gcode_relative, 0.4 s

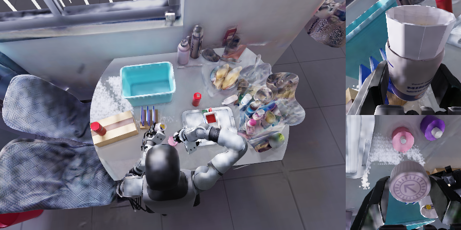R 227 -62 159, 23 30 -93, -44 88 18, 46. L 298 36 126, 89 -37 -26, -45 -74 -50, 46. Camera -21 -20 1068, 37 -2 -93, -8 -100 -1

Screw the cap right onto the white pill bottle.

T1 G91 G1 X2.4 Y10.4 Z9.2 A2.4 B-1.4 C2.7 S0.0
T2 G91 G1 X-15.6 Y0.2 Z-15.0 A1.8 B-1.3 C1.8 S0.1
